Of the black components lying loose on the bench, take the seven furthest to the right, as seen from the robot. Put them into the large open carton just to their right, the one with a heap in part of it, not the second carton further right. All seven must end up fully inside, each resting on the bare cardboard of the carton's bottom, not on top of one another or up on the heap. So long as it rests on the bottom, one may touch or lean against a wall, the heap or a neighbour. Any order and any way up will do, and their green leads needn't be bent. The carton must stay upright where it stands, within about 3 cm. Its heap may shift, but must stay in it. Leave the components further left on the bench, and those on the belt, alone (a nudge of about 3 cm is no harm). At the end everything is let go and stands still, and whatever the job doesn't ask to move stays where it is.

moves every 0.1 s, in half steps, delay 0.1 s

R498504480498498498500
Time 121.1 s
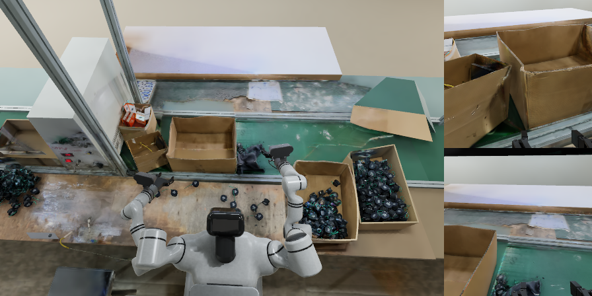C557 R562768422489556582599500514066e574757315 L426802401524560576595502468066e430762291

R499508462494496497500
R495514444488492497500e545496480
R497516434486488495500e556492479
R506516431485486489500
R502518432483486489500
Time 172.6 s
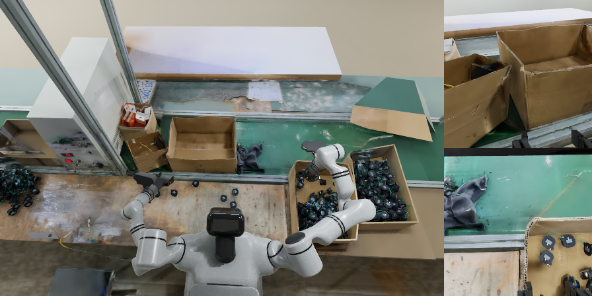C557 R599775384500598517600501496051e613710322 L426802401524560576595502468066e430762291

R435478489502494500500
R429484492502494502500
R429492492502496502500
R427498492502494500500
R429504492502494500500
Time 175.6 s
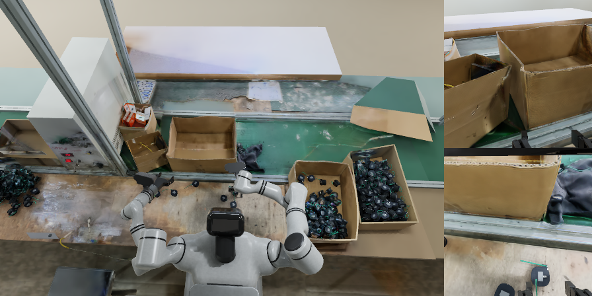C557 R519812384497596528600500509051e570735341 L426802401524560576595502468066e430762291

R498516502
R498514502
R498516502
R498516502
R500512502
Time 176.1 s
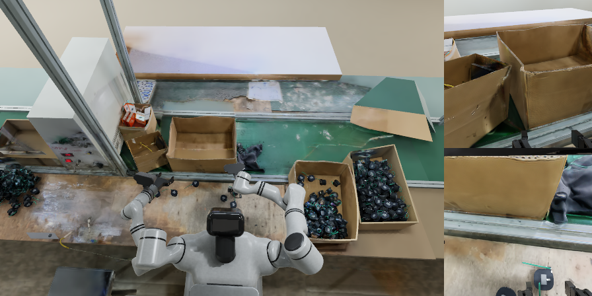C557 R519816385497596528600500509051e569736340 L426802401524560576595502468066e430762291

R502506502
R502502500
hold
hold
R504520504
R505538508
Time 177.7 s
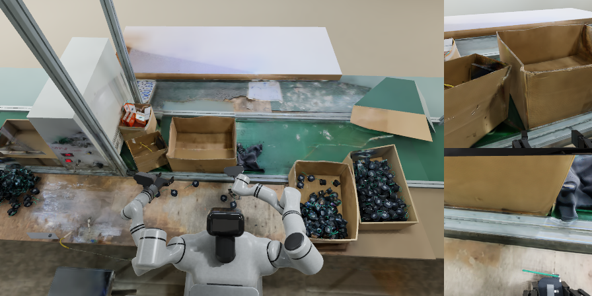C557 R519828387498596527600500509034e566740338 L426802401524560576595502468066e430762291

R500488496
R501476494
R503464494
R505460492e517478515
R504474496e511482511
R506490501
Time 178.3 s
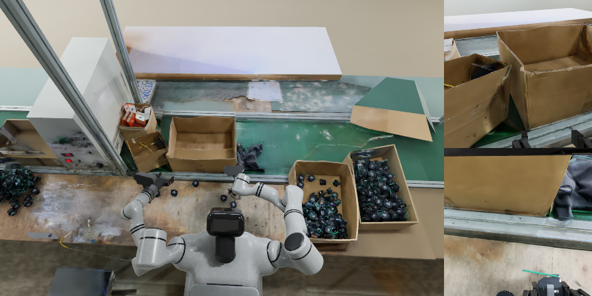C557 R518822385497596527600501509034e568738340 L426802401524560576595502468066e430762291

R504498502
hold
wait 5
R514478497
R526458494
R554438494
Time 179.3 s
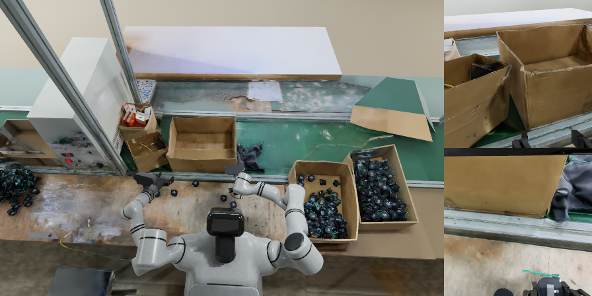C557 R520818385497596527600500510034e571735340 L426802401524560576595502468066e430762291

R572424492
R584418495500504498490
R586420495500506498490
R588422493502506498490
R590424493e564468479
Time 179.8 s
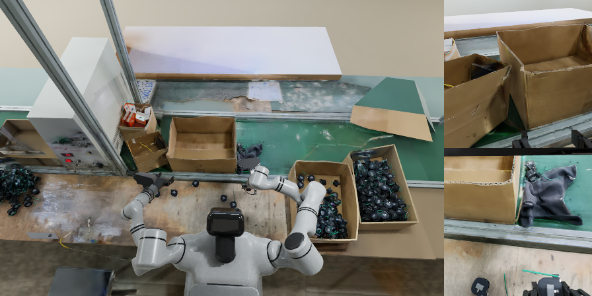C557 R537799382497596527600500508034e586727340 L426802401524560576595502468066e430762291

R592426494500506498490e562468475
R594430494498508498490
R598436496500508500490
R602440496500508500490
R592456496500508498490
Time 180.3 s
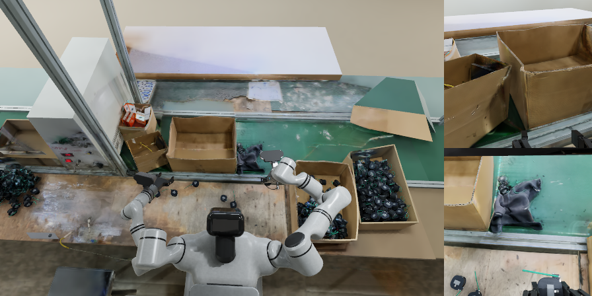C557 R559780381498596528600501504034e602718333 L426802401524560576595502468066e430762291

R576468500500506498490
R568480500500506500490
R568482500500506500490
R570488502500506500490
R571492504500506500490
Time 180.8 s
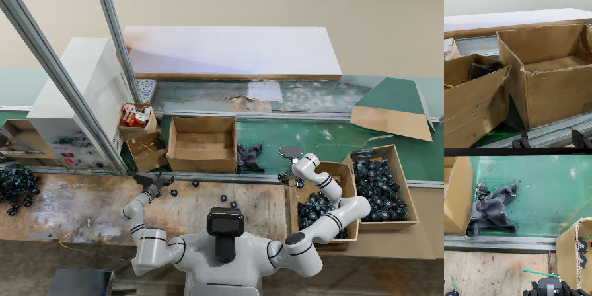C557 R577773381500596528600500501034e612712324 L426802401524560576595502468066e430762291

R571502504500506500490e517504468
R569506506500506500490e516508471
R569516506498508500490
R567520509500506500490
R565526509500506500490
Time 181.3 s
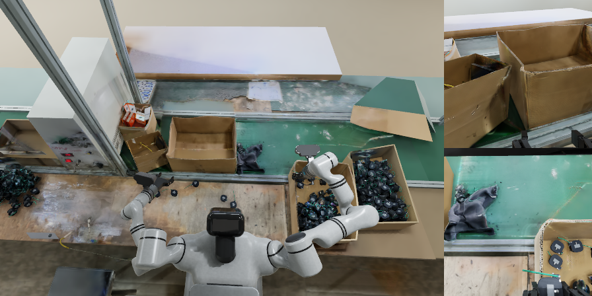C557 R594774383501596527600499498034e616712317 L426802401524560576595502468066e430762291

R565532509500506500490
R561538509500506500490
R555544508500506502490
R549548508
R549552508500506500490
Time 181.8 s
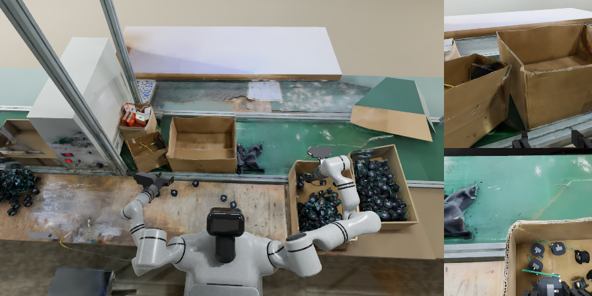C557 R609783385502596528600500494034e617715313 L426802401524560576595502468066e430762291

R545554508
R541556507
R537560509500504502490
R535562509
R531562509
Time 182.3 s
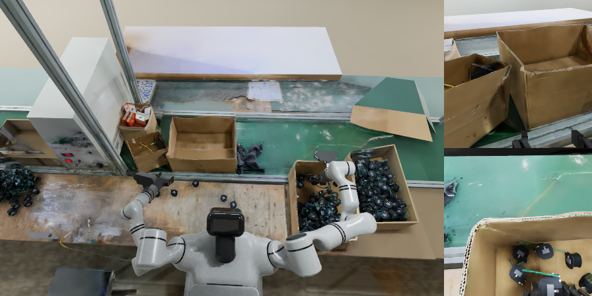C557 R621796388502596528600500492034e616720312 L426802401524560576595502468066e430762291

R527562512500504500490
R517560513
R509554513
R505544512
R503536510
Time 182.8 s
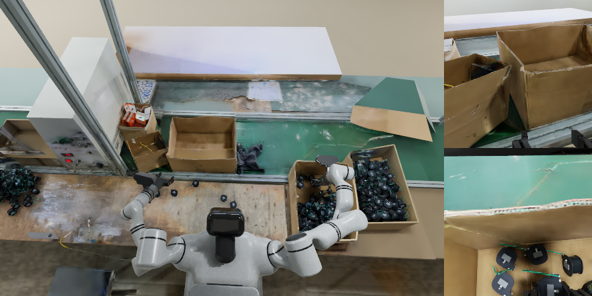C557 R626810390503596528599500490034e612725316 L426802401524560576595502468066e430762291

R499530508
R497524506
R498520504
R500518504
R500518504
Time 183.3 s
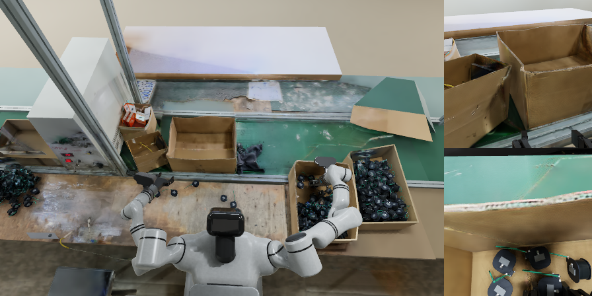C557 R627816392503596528599500490034e609727319 L426802401524560576595502468066e430762291

R498518504
R498518504
R498512502
R498506500500500500516
R500504500500500500516
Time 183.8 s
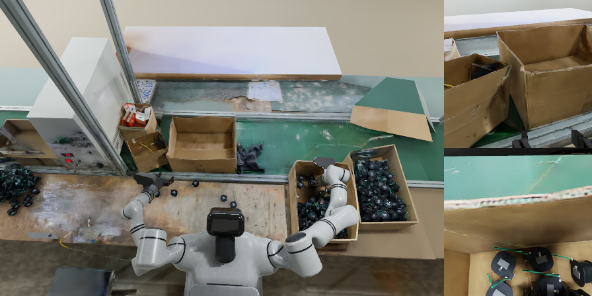C557 R627818393503596528599500490035e607728321 L426802401524560576595502468066e430762291

R500504500500500500514
hold
hold
hold
hold
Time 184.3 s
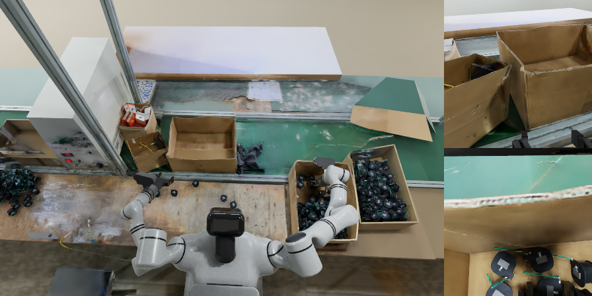C557 R627819393503596528599500490049e608728320 L426802401524560576595502468066e430762291

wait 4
R500482494
R499464488
R500434480
R494416472
R477402470498496498500
R467400465496494498500
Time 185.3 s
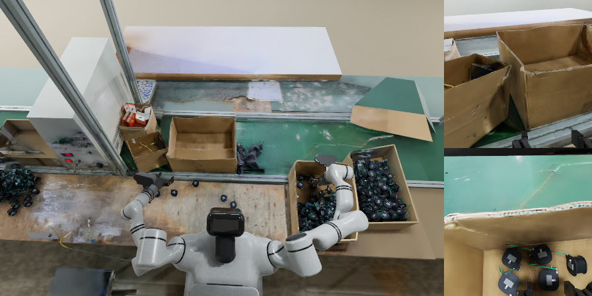C557 R623805389502596528599501490049e613724315 L426802401524560576595502468066e430762291

R453402470498494498500
R445408468496494498500
R431416468496492498500
R423420472498492498500e501476512
R430440476498492498500e496486518
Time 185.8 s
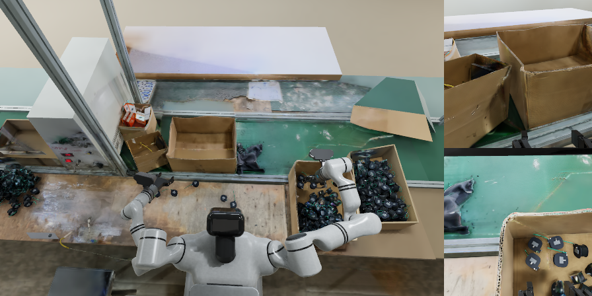C557 R608782382501597525600500495049e618715312 L426802401524560576595502468066e430762291

R440460481496494498500
R442474483496494498500
R437478485498494498500
R434488483498494500500
R430494484498492500500
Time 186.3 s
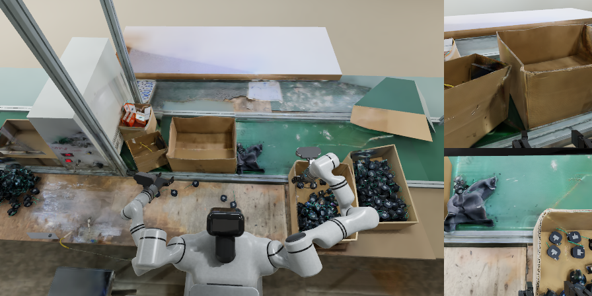C557 R591773377501597523600499499049e615713317 L426802401524560576595502468066e430762291

R430502484496492498500
R431508486496492500500
R431512488496492500500
R433516487498492500500
R433518489498492500500
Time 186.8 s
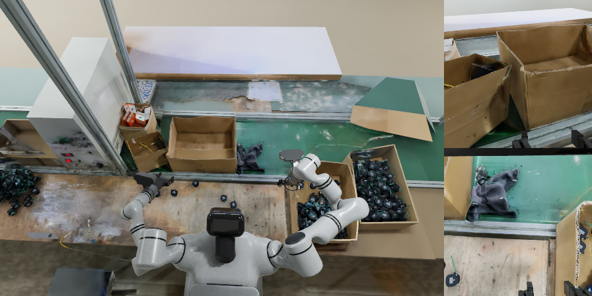C557 R574775374500598520600500504049e610715325 L426802401524560576595502468066e430762291

R435520487498494498500
R433520489498494498500
R433522489498492500500
R435524489498494500500e464504531
R435526489498494500500e462504531
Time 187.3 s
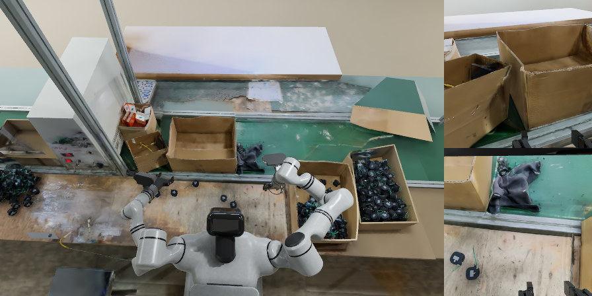C557 R558781371499598518600499508049e601719333 L426802401524560576595502468066e430762291

R433524491498492500500
R433526491498494500500
R435528491498494500500
R435530491498494500500
R437532491
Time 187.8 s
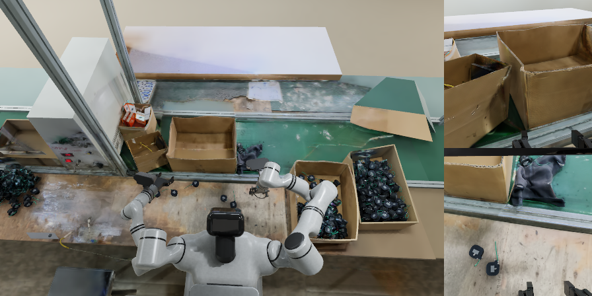C557 R542788369499599516599499513049e590722340 L426802401524560576595502468066e430762291

R437534491498496500500
R439538491498494500500
R439540493
R443542493498496500500
R445546492
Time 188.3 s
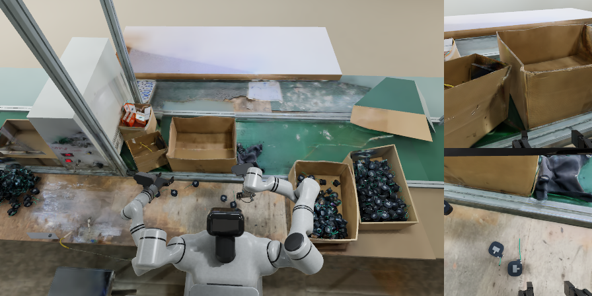C557 R527797367499599515599499516049e578727343 L426802401524560576595502468066e430762291

R452550496498496502500
R460548497
R474534498
R484530497
R492530503
